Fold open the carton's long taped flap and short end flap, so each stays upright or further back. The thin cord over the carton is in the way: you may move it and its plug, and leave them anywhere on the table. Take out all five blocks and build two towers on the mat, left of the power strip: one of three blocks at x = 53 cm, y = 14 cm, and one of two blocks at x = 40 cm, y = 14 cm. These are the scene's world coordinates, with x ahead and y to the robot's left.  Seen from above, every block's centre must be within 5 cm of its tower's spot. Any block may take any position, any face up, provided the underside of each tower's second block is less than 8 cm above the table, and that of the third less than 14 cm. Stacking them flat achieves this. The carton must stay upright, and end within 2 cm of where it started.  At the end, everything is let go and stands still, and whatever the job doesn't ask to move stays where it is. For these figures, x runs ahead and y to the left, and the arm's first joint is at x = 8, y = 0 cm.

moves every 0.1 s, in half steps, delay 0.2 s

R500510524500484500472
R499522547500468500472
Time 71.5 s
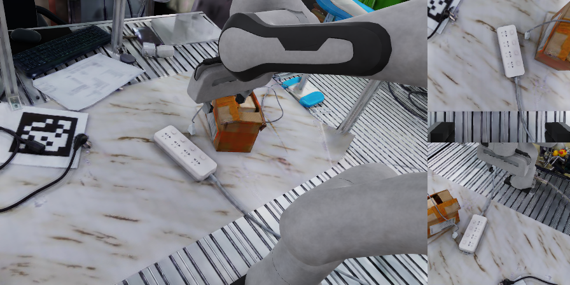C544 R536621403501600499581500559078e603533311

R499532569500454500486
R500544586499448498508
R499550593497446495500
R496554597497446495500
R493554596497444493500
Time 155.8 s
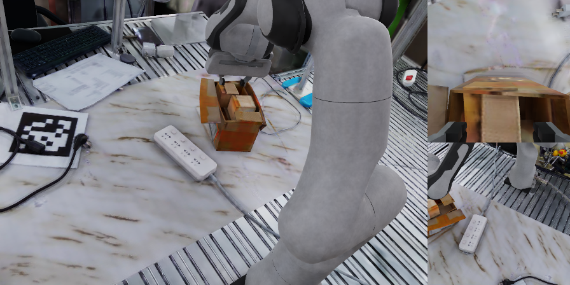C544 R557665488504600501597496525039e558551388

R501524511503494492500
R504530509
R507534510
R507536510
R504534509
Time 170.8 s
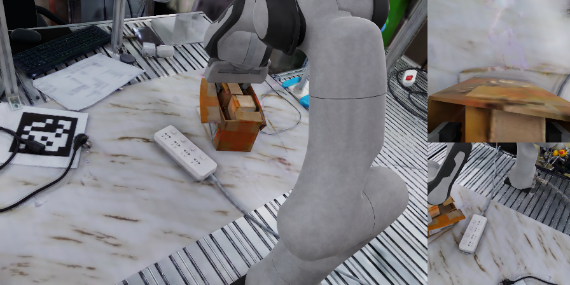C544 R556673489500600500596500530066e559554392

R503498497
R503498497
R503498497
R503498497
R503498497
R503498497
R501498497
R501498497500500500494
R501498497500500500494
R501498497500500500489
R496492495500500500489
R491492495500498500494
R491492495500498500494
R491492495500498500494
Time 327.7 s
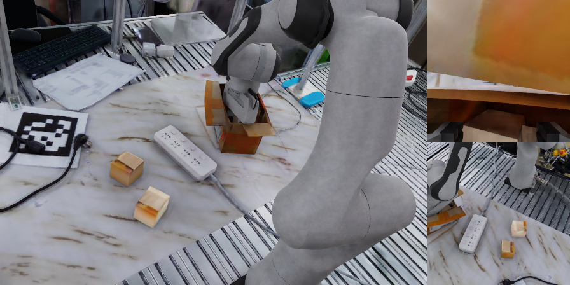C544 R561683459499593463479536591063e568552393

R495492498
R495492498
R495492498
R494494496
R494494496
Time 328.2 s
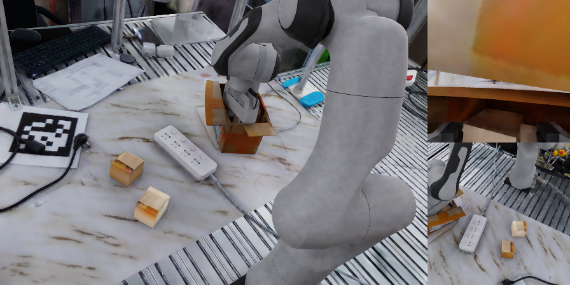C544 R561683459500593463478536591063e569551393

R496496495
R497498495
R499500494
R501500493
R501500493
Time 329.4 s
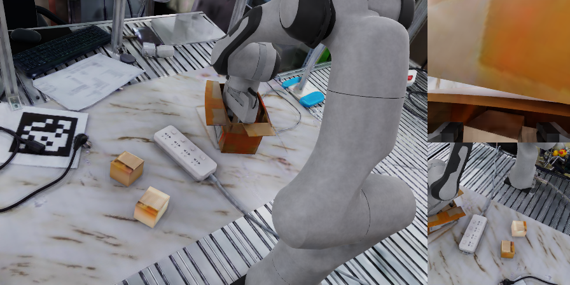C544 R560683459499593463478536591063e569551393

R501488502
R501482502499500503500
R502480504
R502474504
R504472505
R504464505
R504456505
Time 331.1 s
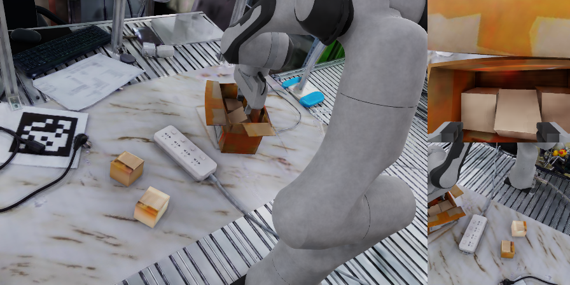C544 R565670469503598483482518597063e571544386

R516506521519496502500
R516506521519496502500
R516506521518496505500
R514504516513496505500
R511502510509496505500
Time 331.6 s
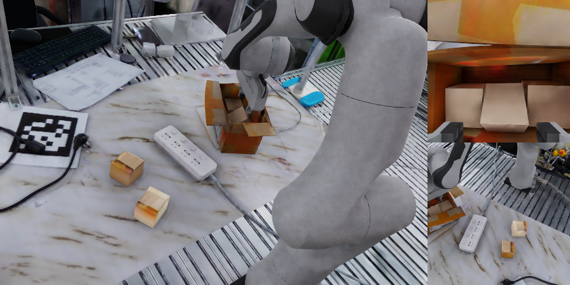C544 R567671472502600493482508598063e572544386

R505502506506496504500
R503502505506496504500
R500502504506496504500
hold
hold
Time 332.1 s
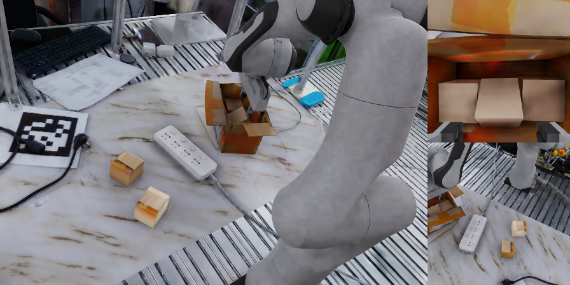C544 R568671473502600496481504598063e572544386

hold
hold
hold
hold
hold
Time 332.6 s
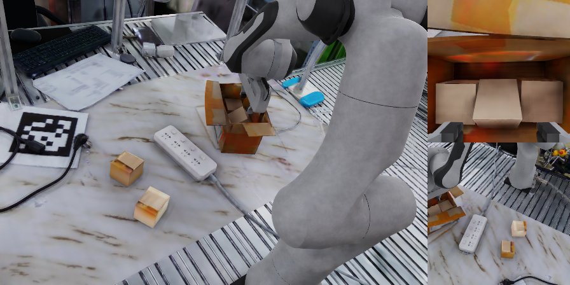C544 R568671473500600497480503598063e572544386

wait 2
R500506500502500499514
R500512500503500501514
R500518500504500500508
R500524500507500501500
R500528500507500501500
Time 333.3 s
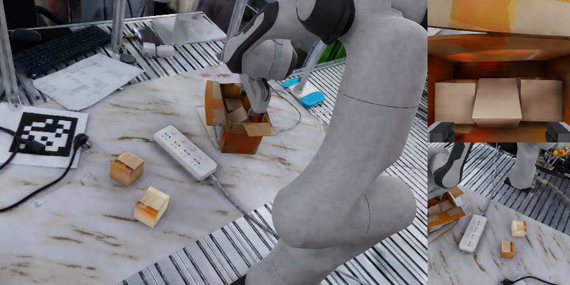C544 R569672473500600498480502598078e572544386

R500530500507500501500
R499530503
R495530504
R494530507
R493532510
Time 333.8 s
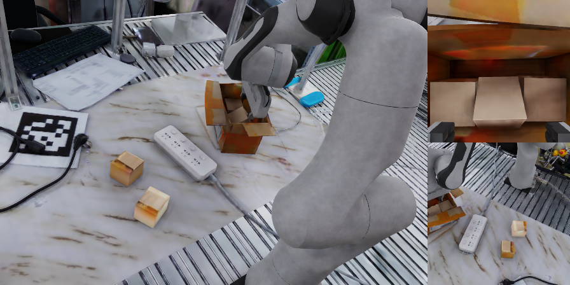C544 R570674472500600503481497598078e572544386

R493534510
R495536509
R495538509
R495538509
R495538509
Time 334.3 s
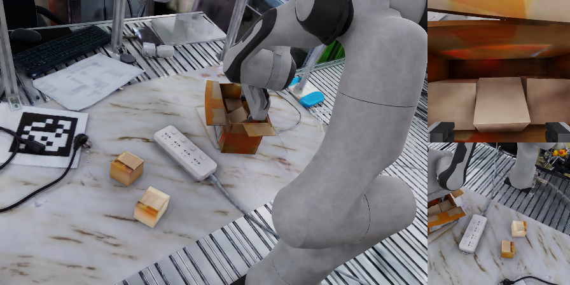C544 R569676472500600503481497598078e572545386

R496536511
R494532511
R494528511
R496526511
R496526511
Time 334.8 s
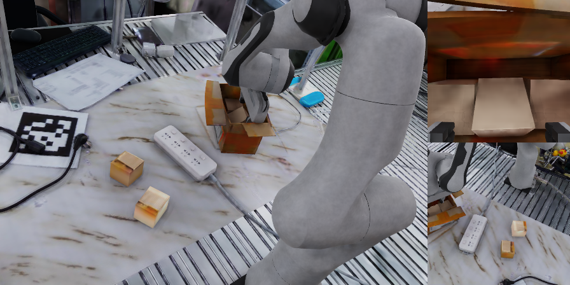C544 R569677472500600503481497598078e572546388

R496526511
R496526511
R498524510
R499522507
R501514506
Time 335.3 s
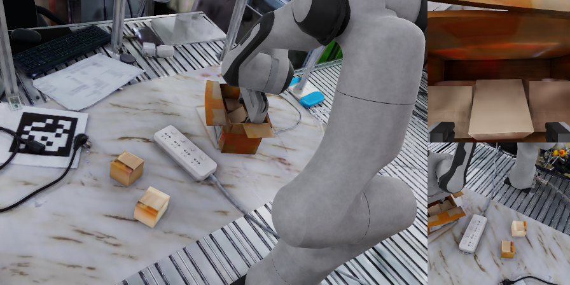C544 R569679472499600503481497598078e572546388

R500502504
hold
R500494500
R500494500
R500494500
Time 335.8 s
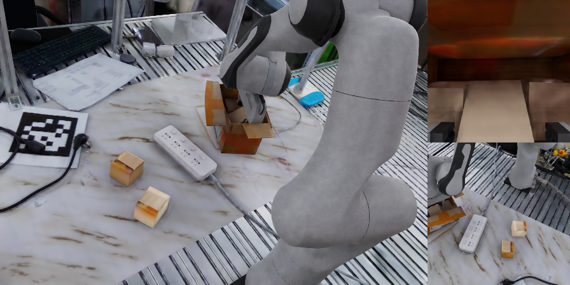C544 R569681473500600503480497598078e571548391

R500494500
R500494500
R500494500
R500494500
R500494500
R500494500500500500460
R500494500500500500460
R500494500500500500460
R499496498500500500460
R499496498500500500460
R499496498500500500460
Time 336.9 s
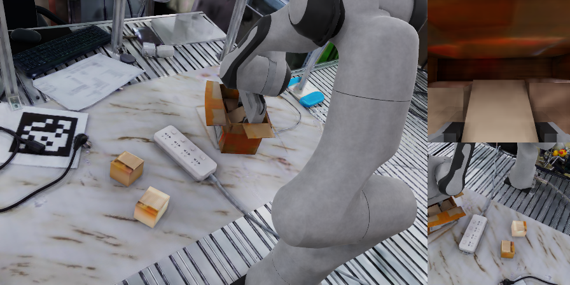C544 R569681473500600503480497598060e571548391

R499496498
R499496498
R499496498
R499496498
R499496498
R499496498
R499496498
R499496498
R499496498
R499496498
R499496498
R499496498
R501496497
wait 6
R502494495
R502486495
R497476493
R492468493
R482460490
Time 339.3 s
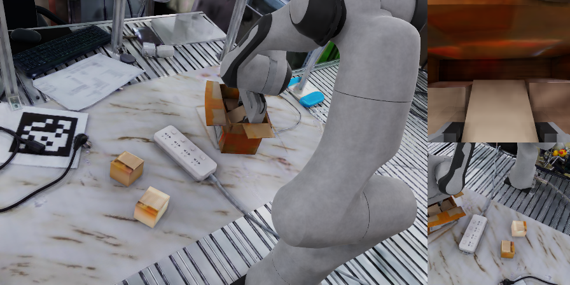C544 R569680473499600502481497598060e572547389

R474454488
R479422488
R487390491
R497362493
R504344494
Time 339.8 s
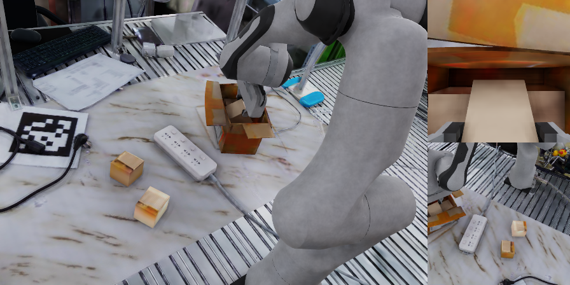C544 R565672472498600502479498598060e572543384

R490352487501512493490
R474366481499522489490
R452412476499536483490
R434454476498544477490
R426486479497550475490
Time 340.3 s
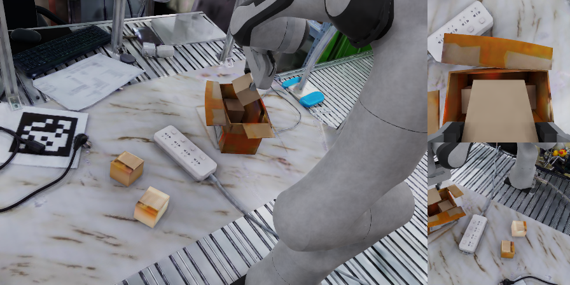C544 R562645470499600501485499599060e575534369

R425504482497552475490
R428506487497554475490
R429502495496554473490
R429500500496554473490
R428504500496554473490
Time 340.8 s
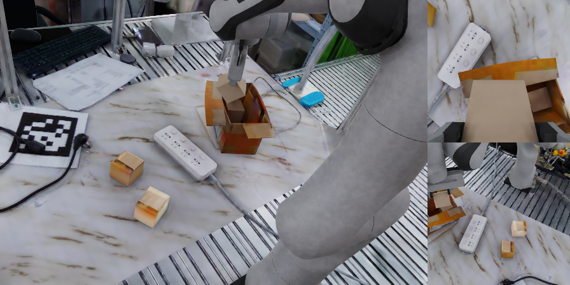C544 R546640460511599494520504598060e573532364

R426510501495554474490
R427518499495552474490
R428522496493552475490
R426526492490554478490
R425528486488556479490
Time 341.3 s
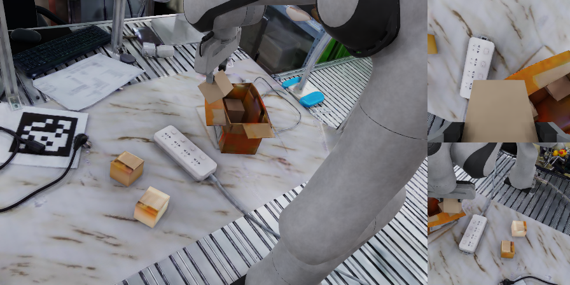C544 R535638454519597484548505587060e568533364

R424530482485556483490
R424532478484556485490
R425534475484556485490
R429536471483556488490
R430538468482556489490
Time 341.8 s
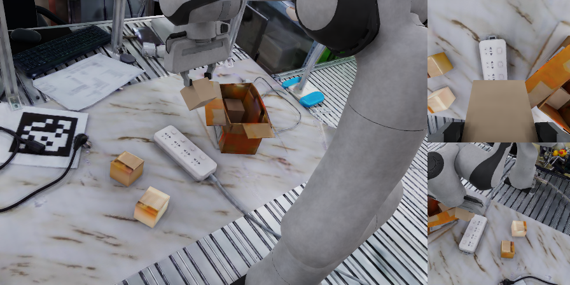C544 R522641444520592467577506564060e562536368

R433540465482556489490
R434540462482556489490
R433542460482556489490
R432542459480556490490
R435542455479556488490
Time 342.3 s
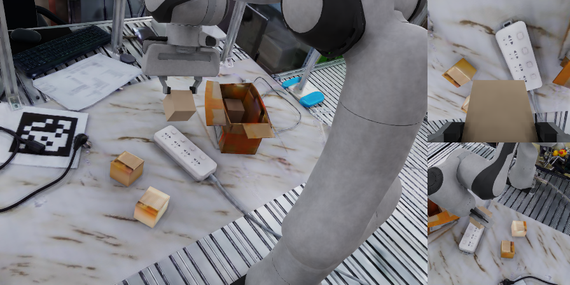C544 R511645433510586451594508534060e558538370

R437544454479556488490
R440544451479556488490
R441544448479556488490
R443548449480556490490
R445554453482556489490
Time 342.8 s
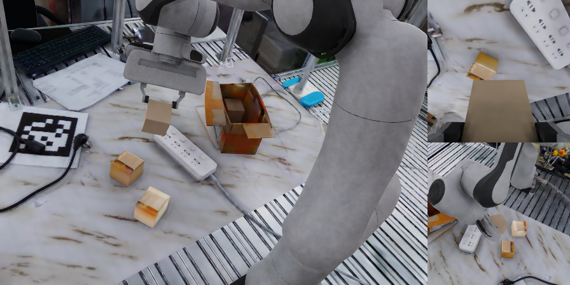C544 R500648422495578438600507500060e556540371

R453566465483554492490
R461574474486550493490
R472572487489542494490
R479570498490534493490
R485564505493528494490
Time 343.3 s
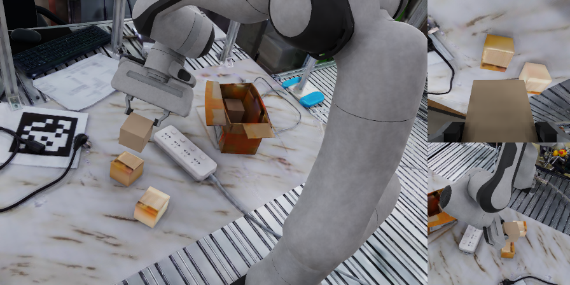C544 R492655413476570433595503470060e554540371

R487558510494524496490
R488552512496522495490
R491548513497520497490
R491546515497518497490
R493546514497518497490
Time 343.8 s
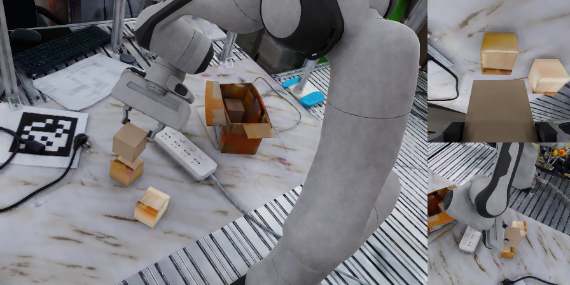C544 R491661412469567433591502459060e553542373

R493546514497516497490
R495542513498514496490
R495538513498510496490
R495532513500508496490
R493528514501506497490
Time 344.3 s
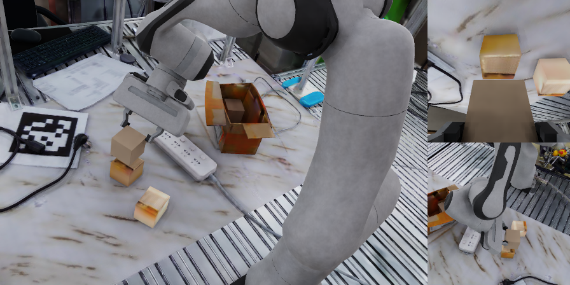C544 R491664412465566434589501454060e552543375

R493526514501506497490
R493526514501506497490
R494524511498506496490
R495520509
R495510509
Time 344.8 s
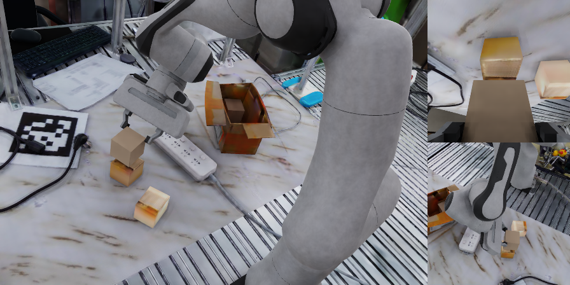C544 R490666412464567435588501452060e552544376

R493502508
R492496506
R495494503
R497494499
R503496497
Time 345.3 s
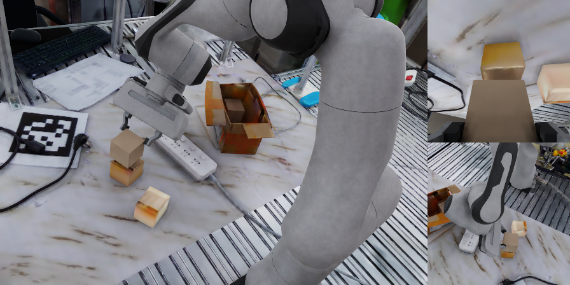C544 R490668414463567435587500451060e551546377

R505498496
R505498496
R505498496
R505498496
R505498496
R505498496
R505498496
R504498498
R504498498
